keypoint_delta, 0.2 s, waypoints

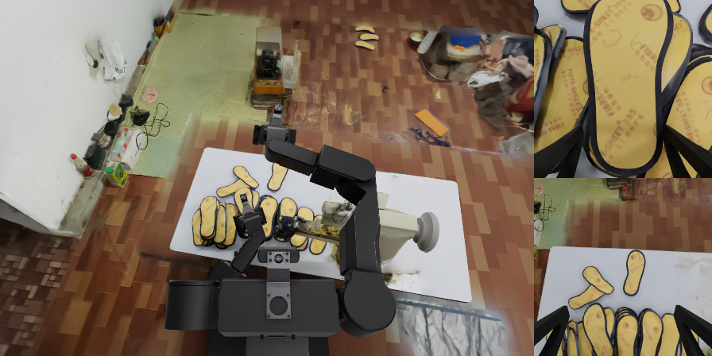R 42 936 714, 0 84 55, 99 6 -9, 99. L -52 1229 522, -11 88 46, 95 -4 32, 75. Camera 1312, 2 86 50, 100 -2 0

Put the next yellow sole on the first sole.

R500500500496500500505500500 L501500500471501490530499510
